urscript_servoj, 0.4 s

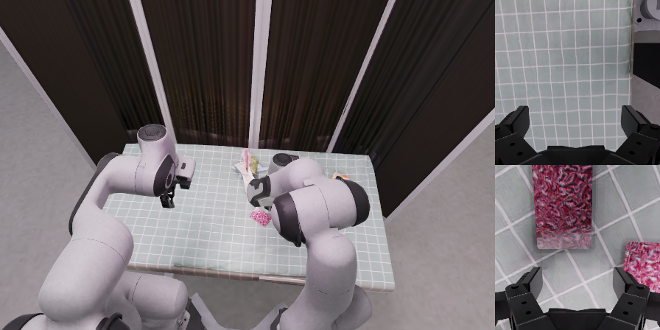R joints 26 21 -10 -136 8 158 81, 487 -116 35, 1 0 -100, -90 45 -1, 66. L joints -1 -42 -1 -154 -1 113 45, 331 238 315, 2 0 -100, -100 3 -2, 85. Camera -143 -30 1227, 56 3 -83, 10 -99 3
servoj([0.4598, 0.3652, -0.1693, -2.3789, 0.1465, 2.7491, 1.4135]) # right
rq_move(56) # right
servoj([-0.0157, -0.7256, -0.0193, -2.6803, -0.0145, 1.9702, 0.7900]) # left
rq_move(0) # left

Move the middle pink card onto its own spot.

servoj([0.4168, 0.3485, -0.1697, -2.3859, 0.1505, 2.7238, 1.3628]) # right
